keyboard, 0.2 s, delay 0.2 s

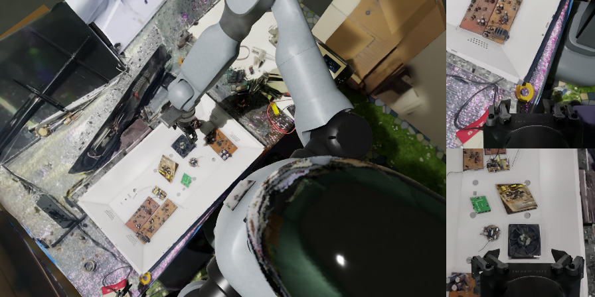R -168 960 269, -18 97 -19, -72 0 70, 92. L -321 997 -316, 9 97 24, 94 0 -33, 59. Camera 1076, 0 97 22, 100 0 0

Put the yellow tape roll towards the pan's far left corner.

L> f11 w2 x2
